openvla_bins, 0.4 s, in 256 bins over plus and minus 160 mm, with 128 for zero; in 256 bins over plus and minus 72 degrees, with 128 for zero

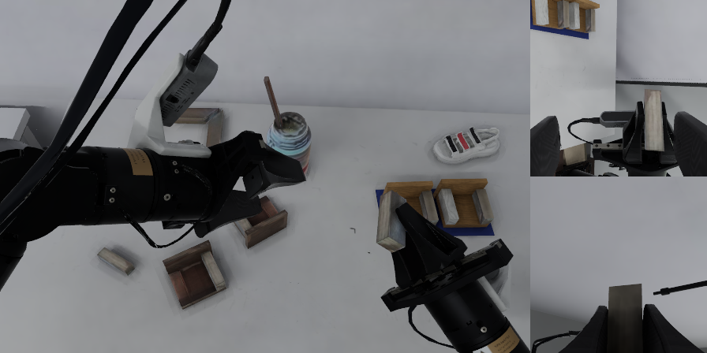R 138 47 481, -55 -82 16, -53 49 70, 16. L 3 12 448, 76 3 64, 58 -47 -67, 60. Camera 762, 0 -56 -83

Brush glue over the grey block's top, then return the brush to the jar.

155 131 152 117 126 142 0 119 89 200 143 103 125 174
